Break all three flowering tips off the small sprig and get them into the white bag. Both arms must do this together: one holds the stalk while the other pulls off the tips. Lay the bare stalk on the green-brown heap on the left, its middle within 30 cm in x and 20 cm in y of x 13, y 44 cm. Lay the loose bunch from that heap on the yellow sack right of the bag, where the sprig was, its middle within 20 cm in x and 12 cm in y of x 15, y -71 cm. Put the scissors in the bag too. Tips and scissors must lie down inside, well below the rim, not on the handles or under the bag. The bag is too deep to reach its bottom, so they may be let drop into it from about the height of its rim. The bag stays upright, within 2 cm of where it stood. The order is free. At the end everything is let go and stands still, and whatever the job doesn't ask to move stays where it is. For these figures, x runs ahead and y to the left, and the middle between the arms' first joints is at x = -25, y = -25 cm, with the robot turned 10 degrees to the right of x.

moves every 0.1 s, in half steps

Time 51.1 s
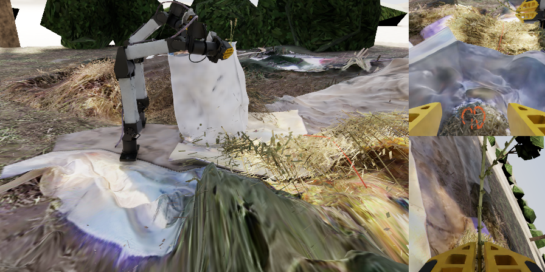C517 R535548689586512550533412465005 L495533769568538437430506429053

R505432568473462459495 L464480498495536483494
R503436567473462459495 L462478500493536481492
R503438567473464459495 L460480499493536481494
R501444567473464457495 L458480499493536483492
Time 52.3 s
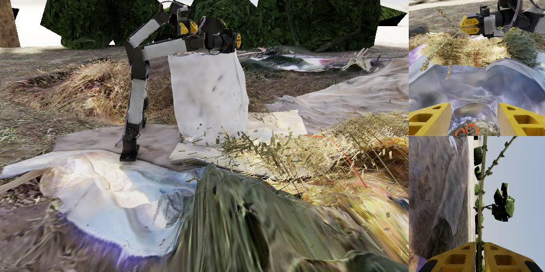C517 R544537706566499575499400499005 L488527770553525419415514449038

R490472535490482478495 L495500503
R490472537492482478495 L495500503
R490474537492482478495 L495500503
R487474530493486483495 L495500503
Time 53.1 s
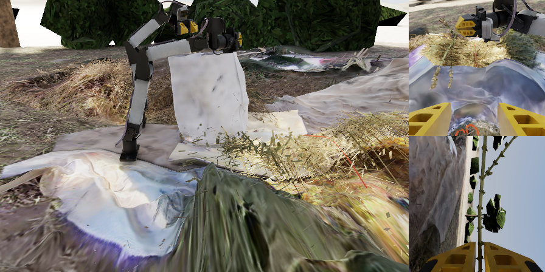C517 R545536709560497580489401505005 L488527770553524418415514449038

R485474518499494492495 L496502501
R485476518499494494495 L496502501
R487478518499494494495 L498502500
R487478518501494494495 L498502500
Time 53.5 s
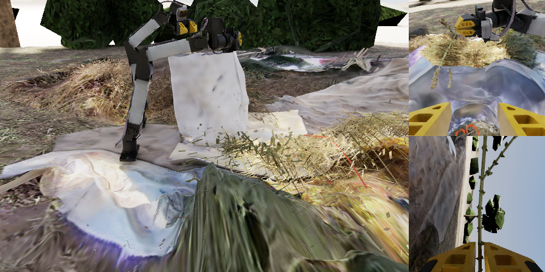C517 R545536709560497580488401505005 L488527770553524418415515450038

R487478518501494496495
R487478518501494496495
R487480518501494496495
R487480518501494496495
R487480518501494496495
R487480518501494496495
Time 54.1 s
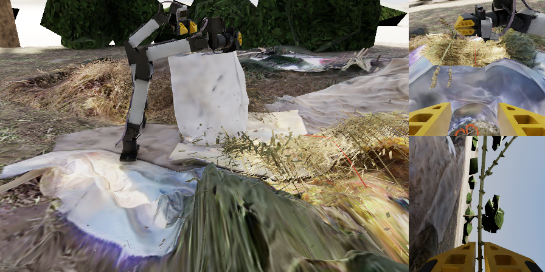C517 R545535709560497580487401505005 L488527770552524418415515450038

R487480518501494496495
R487480514501494496495
R491486507
R495494503
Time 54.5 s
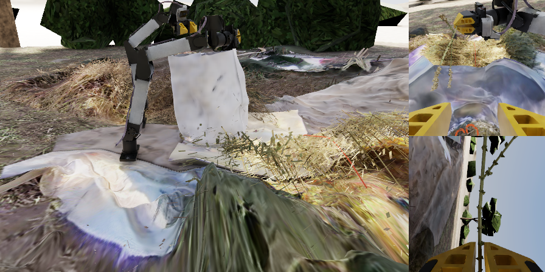C517 R544533711557495582485401505005 L488527770552524418415515450038

hold
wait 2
L525506498
L550514494498502498500
L570522492
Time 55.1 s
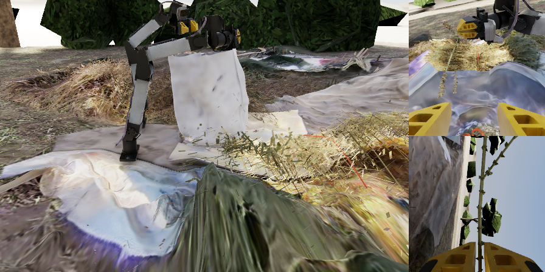C517 R543533711557495582485401505005 L490525770554521418416520450038

L585538490497502508500
L588540487496502511500
L582538482496502511500
L556528483496502510500
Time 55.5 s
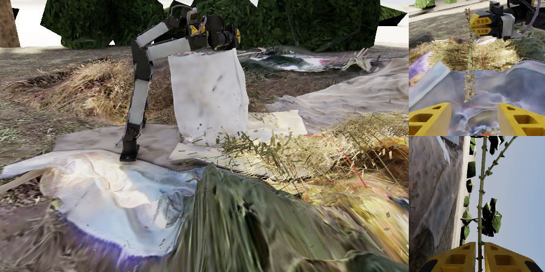C517 R543533711557495582485401504005 L503530770553520418416520450038

L545524471496502510500
L539520464497500508500
L542522458498500510500
L539528472500498514500
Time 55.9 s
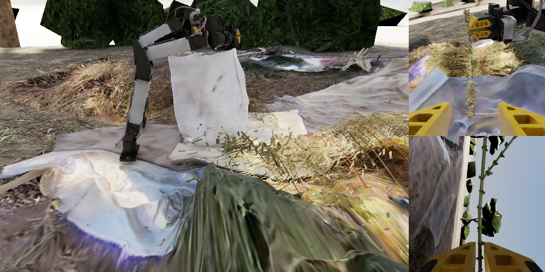C517 R543533711557495582485401504005 L506531765551519416414520452038

L539524476500496512500
L529512474499496508500
L521504471
L521504473
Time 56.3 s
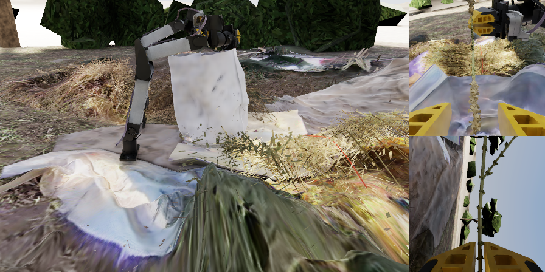C517 R543533711557495582485401504005 L509533762551520416414518452038

L524508476
L526508476
L524508476
L520504479
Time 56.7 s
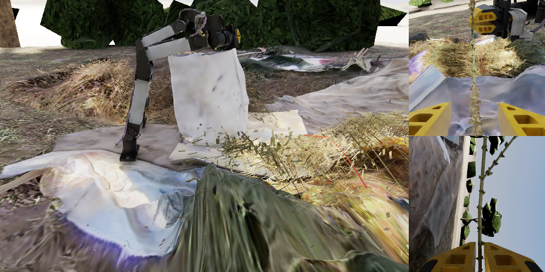C517 R543533711557495582485401504005 L511534760551520417414517451038

L517500485
L514500488
L514500488
L512498488
L512498488
L512498488
L512498488
L512498488
L512498488
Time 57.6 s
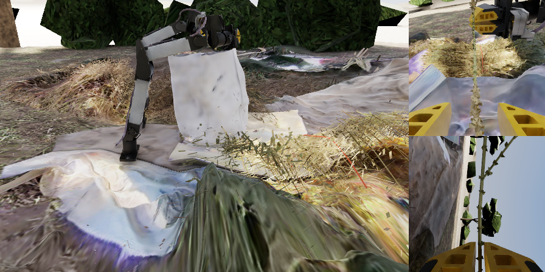C517 R543533711557495582485401504005 L512534759551521417414516451038

L512498488
L510498491
L505498497
L500496500
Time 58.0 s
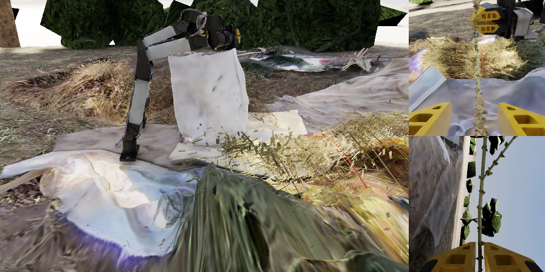C517 R543533711557495582485401504005 L513534758552521417414515450038

L498496500
L498496500
L498496500
L498496500
L498496500
L498496500
L498496500
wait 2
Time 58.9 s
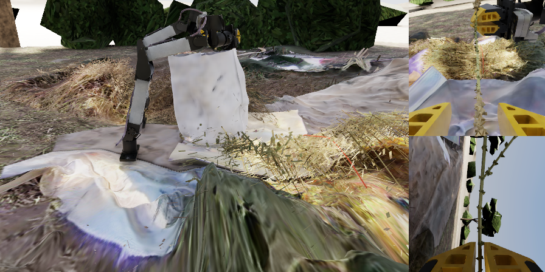C517 R543533711557495582485401504005 L513534758552521417415515450038

hold
hold
L500500498500500498462
L500500500500500500462
L500500500500500500488
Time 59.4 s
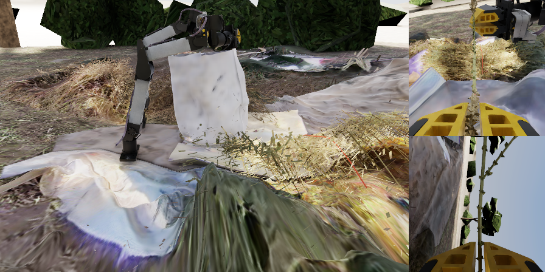C517 R544533711558495582486401504005 L513534758552521417414516451007

L500500500500500500494
L500500502500500500494
L500500502500500500494
L494498511
L490498523
L478502543
L468506559
L461516574
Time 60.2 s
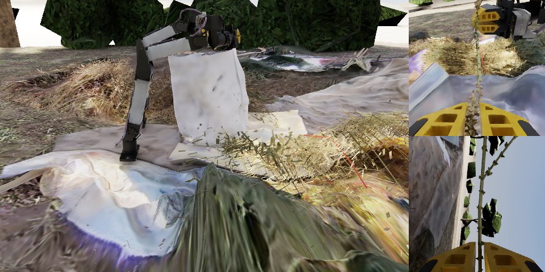C517 R543533712557495582486401504005 L511534763552520417415515450008

R501500496 L457526574
R503500494 L461528552
R503500494 L469524537502506500494
R503502492504504511495 L476518520502506500531
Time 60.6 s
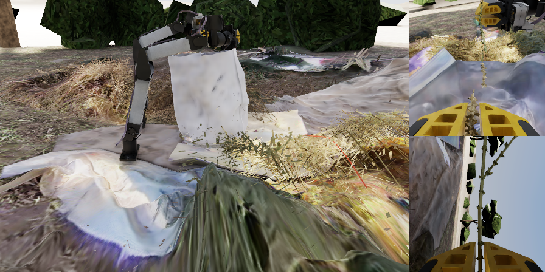C517 R543533712556496583486401504005 L508536771553520418415516449013

R501506492508504522495 L482514513500504500531
R501506492511504530495 L493508483494502509519
R501504492514504535495 L503504456487500516500
R502502490515504533495 L515504434483498526500
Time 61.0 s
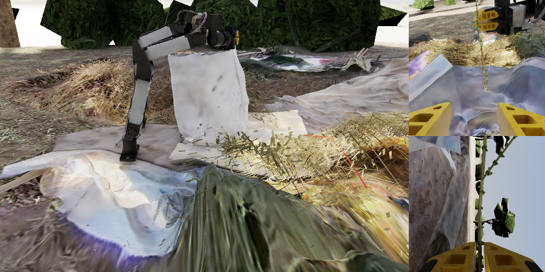C517 R542535712556501583501400500005 L507534767551518416414515451037

R504504490515504531495 L525516425482496533500
R506506491514504527495 L535522439484494534500
R505506493509504518495 L545528449489492529500
R506504491506504511495 L544526459492492523500
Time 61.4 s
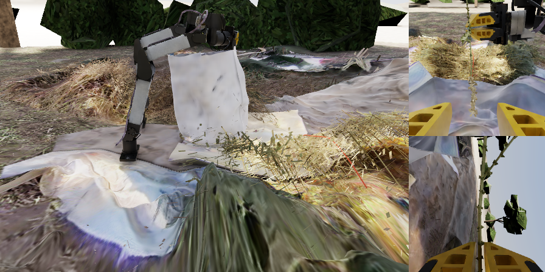C517 R541535712556502583511401495005 L511536755548518414413500451037

R506502491505504507495 L534516465496492513500
R505502493503502507495 L525506472497494508500
R505502493503502507495 L517500485497494504500
R505502493503504505495 L516502487
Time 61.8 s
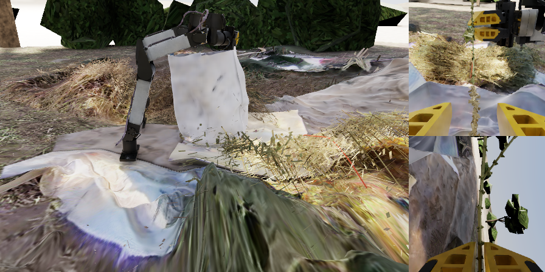C517 R541535713556503583513401495005 L514537750549518415414496449037

R505502493 L516504489
R505502493 L517506485
R505504493 L517508485
R505504493 L515508486
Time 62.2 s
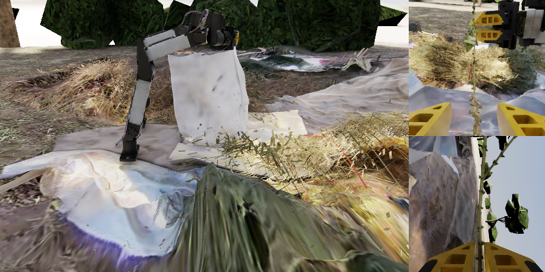C517 R541535713556503583513401494005 L516538748550518415414495449037

R505504493 L515506486
R505504493 L512504490
R505504493 L509504493
R503504492 L509504497
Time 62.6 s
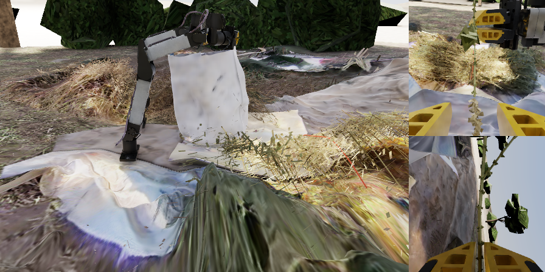C517 R541535713556502583513401494005 L517538746550518415414495449037

R503506492 L506502499
R503506494 L506504499
R503506494 L504504499
R503506494 L504504499
R503506494 L504504499
R503506494 L504504499
R503506494 L504506499
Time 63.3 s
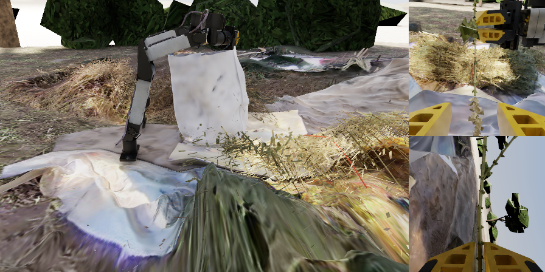C517 R541535712556502582514401493005 L517538746550518415415495448037

R503506496 L504504499
R500504498 L504504501
L504504501
L504504501
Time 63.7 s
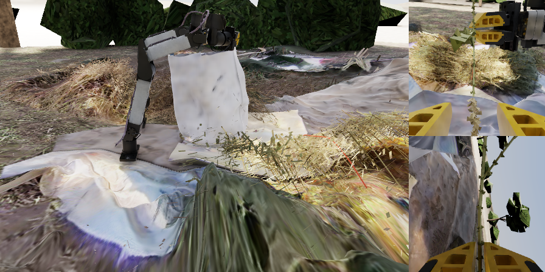C517 R542536712557503582515401493005 L517538746550518415415495448037

L504504501
L504504501
L504504501
R498496500
R498496500
R496496499
R496496499
R496496499
R496496501
R496496501
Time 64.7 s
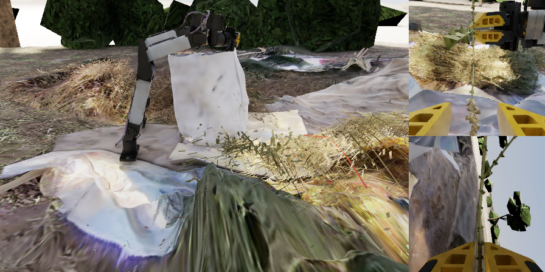C517 R542537712557503582515401493005 L517538746550518415415495448037

R496494501
R496492501
R496492501
R496492501 L500500500500500500463
R496492501 L500500500500500500463
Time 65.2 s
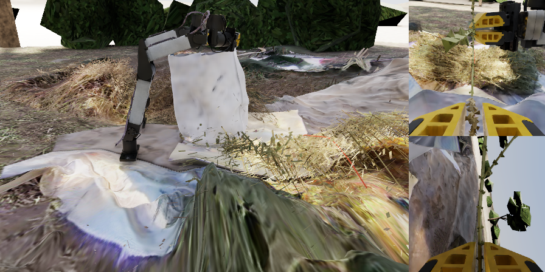C517 R542537712557503582515401493005 L518538746550519416415495448011

R496492501 L500500500500500500488
R496492501 L500500500500500500492
R496494501 L500500500500500500492
R496494501 L500500500500500500492
R496494501 L494500511
R496494501 L488498520
R496494501 L472500544
R496494501 L458502568
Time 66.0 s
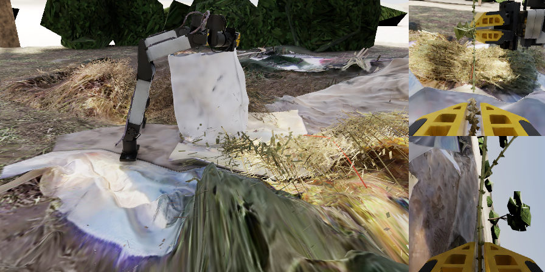C517 R542537712557503582515401493005 L517539749550519416415494448009

R496494501 L461500564
R496494501 L450502556
R496494501 L446514554502508498492
R496494501 L453518551502506500492
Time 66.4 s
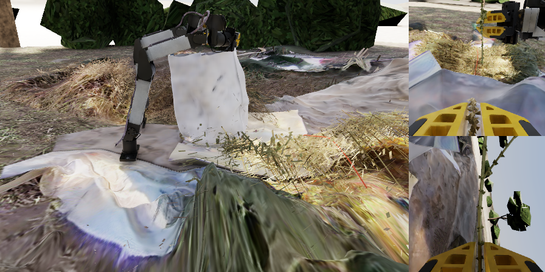C517 R542537712557503582515401493005 L513539759552518417416495446009

R496494501 L459512540502506500492
R484496501490498488495 L464510518500506500530
R473496502482498477495 L474508510500506500530
R465498502475498467495 L476486486501504494519
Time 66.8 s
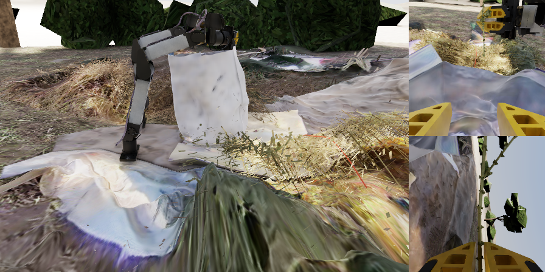C517 R539535712557503582509400497005 L510539762551518416415495448037

R465506502474498465495 L475460467500500486500
R482516501478498474495 L477456470500498486500
R492522501479498478495 L476442459501498482500
R494528501479498480495 L483436457499494480500
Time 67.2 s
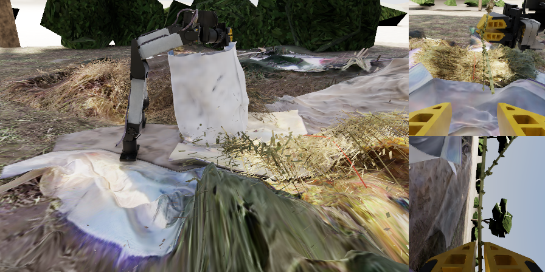C517 R535533712557502582493401508005 L507532756551514415414502449037

R490528500479498480495 L487432447499494480500
R492522501484498485495 L507458444500492488500
R498518500489498492495 L523480447501492494500
R504520501494498499495 L530500454502492500500
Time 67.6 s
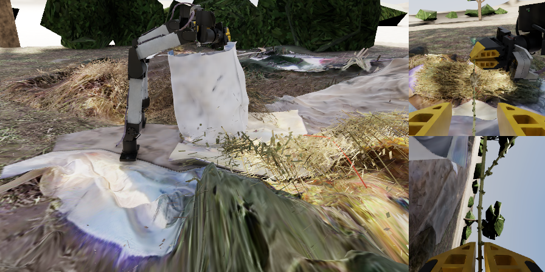C517 R532532712557503582484402514005 L506523746552508415415509448037

R510524500 L527504462502492500500
R510522500 L516502478502494500500
R510522500 L511500484
R510522500 L509498483
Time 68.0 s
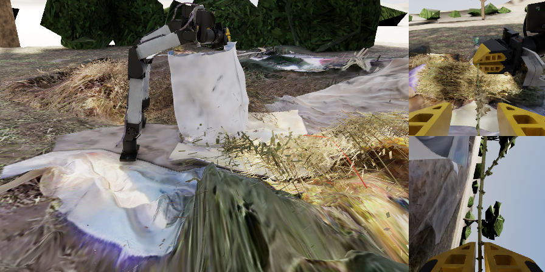C517 R532532712557503582484402515005 L510523742554508416416509446037

R510522500 L507502481
R510522500 L510508479
R510520500 L509508481
R508514499 L507506481
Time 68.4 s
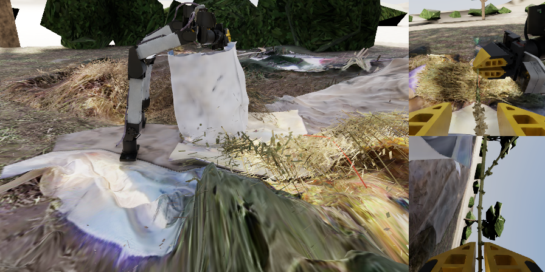C517 R533534712557504582484402515005 L512523739555508417416509446037

R508512499 L507506483
R506512499 L504506489
R508512499 L501506492
R508512499 L499506494
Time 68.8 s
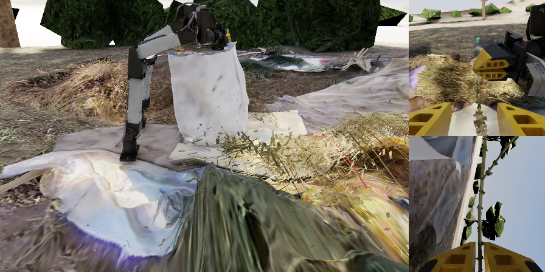C517 R533534712557504582484402516005 L513523738555508417416509446037

R506512499 L497504495
R506512499 L497504495
R508512499 L497504495
R506510499 L497506495
R506510499 L497508495
R506510499 L499508496
R506510499 L497508495
R506510499 L497508495
R506510499 L497508493
R506510499 L499508494
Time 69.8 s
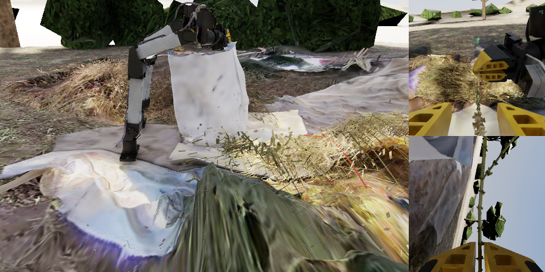C517 R533534711557504582485402516005 L512523738555508417417510446037

R506508499 L499508496
R504506501 L499508496
R504506501 L499508496
R504506501 L499508496
R504506501 L499508496
R504504501 L499508496
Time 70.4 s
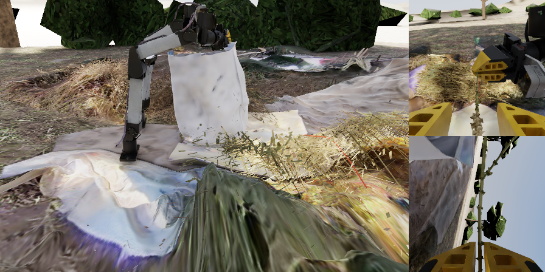C517 R533535711557504582485402515005 L512523738555509417416509446037

R504504501 L499506496
R504502501 L500504498
hold
hold
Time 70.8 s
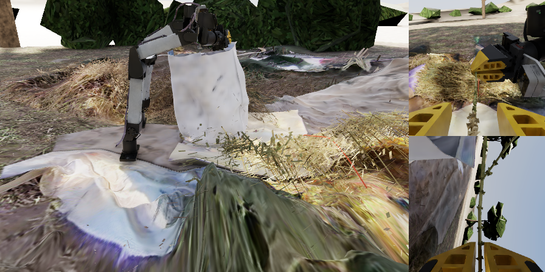C517 R533535711557504582485402515005 L512523737555509417416509446037

hold
hold
hold
hold
R498496502
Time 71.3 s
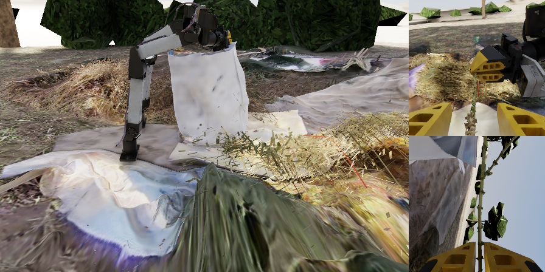C517 R534536711557505582486402515005 L512523737555509417416509446037

R498496502
R498496502
R498496502 L500500500500500500463
R498496502 L500500500500500500463
R498496502 L500500500500500500488
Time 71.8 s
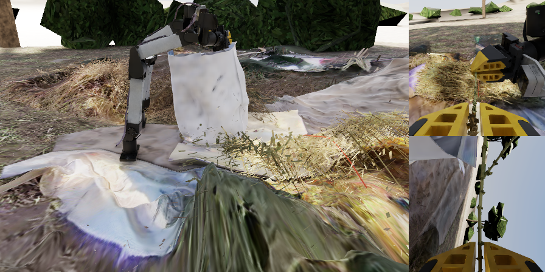C517 R534536711557505582486402515005 L512523737555509417416509446008

R498496502 L498500500500500500493
R498496502 L498500500500500500493
R498496502 L498500500500500500493
R498496502 L492500511
R498496500 L486500520
R498496500 L472508546
R498496500 L458516566
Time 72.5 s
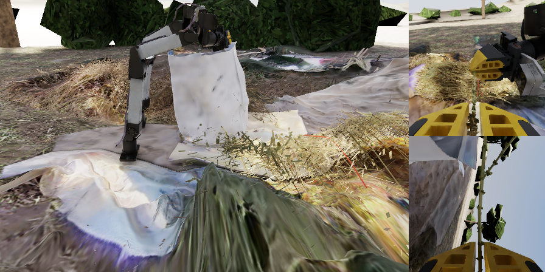C517 R533536712556505583484403516005 L510525740555510417416509446008

R500496498 L456520578
R503496496 L459530576
R503496496 L454538567
R501496496 L456536557
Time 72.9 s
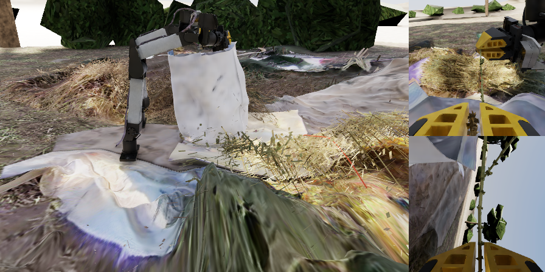C517 R533536712555505583485402515005 L506531752557511418418508444008

R501496496 L460524546498506498493
R501496496 L463514538499506496493
R501496496 L471506527501504496534
R501496496 L479500517500504498534
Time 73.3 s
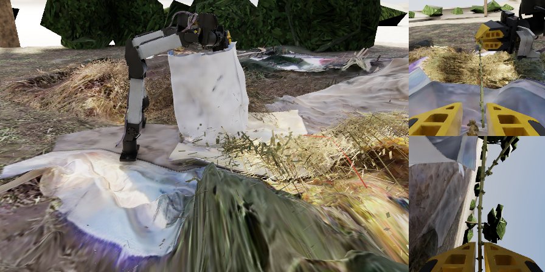C517 R533536712555505583486402515005 L503534756556510418417509445030

R501496496 L482498511498504498522
R501496496 L486498510
R500496498 L486500510
R500496498 L488498510
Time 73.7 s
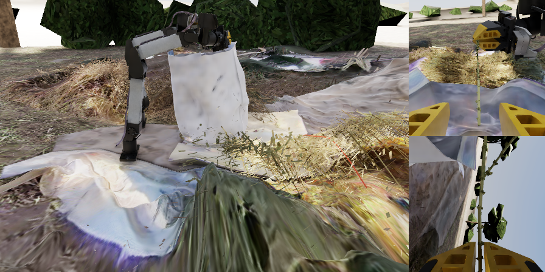C517 R533536712556505583486402515005 L502534756555510417416509446041

R500496498 L501498492513500506500
R500496498 L515496472526498513500
R500496498 L531488461530498505500
R498496498 L538492458525498496500
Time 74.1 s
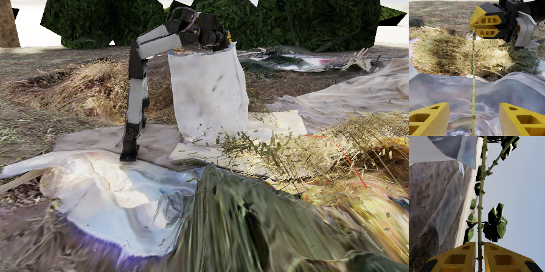C517 R534536712556505583486402515005 L505535751552527419415504448041

R498496498 L534498465519496493500
L526496476515496494500
L518498481509496493500
R498496500 L515498486503498492500
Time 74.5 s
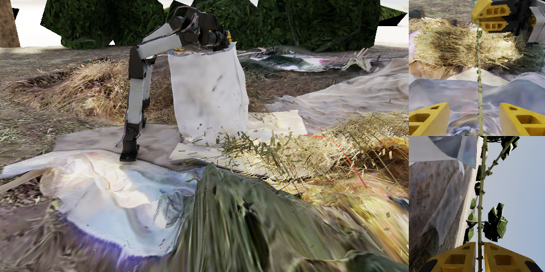C517 R534536712556505583486402515005 L509537746553534422416509447041

L510500488501498494500
R498496500 L510504488
L513510486
R498496500 L513516486
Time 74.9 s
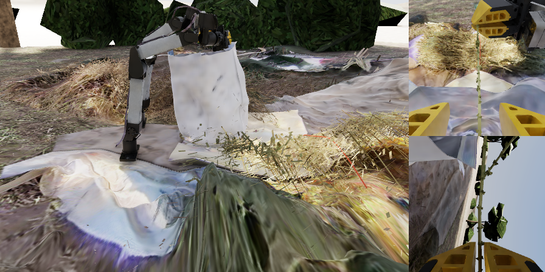C517 R534536712556505582486402515005 L510536745554532422416512446041

L515524484
L514524488
L512520492
L509516495
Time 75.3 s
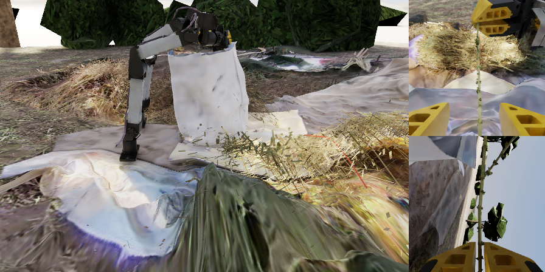C517 R534536711556505582486402515005 L511537743554532422416512446041

L507514495
L505512497
L505512497
L505512497
L505512497
L505512497
L505512497
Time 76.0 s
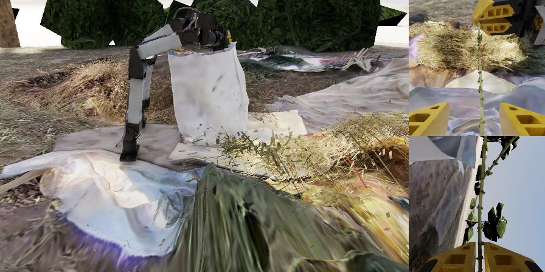C517 R534535711556505582486402515005 L512538743554532423417512446041

L503510496
L500506498
L498502498
hold
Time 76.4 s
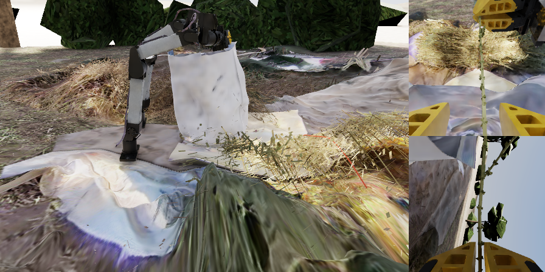C517 R534535711556505582486402515005 L512539743554533423416511446041

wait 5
L498496500
L498496502
L498496502
L498496500
L498496502
L498496502
L498496500
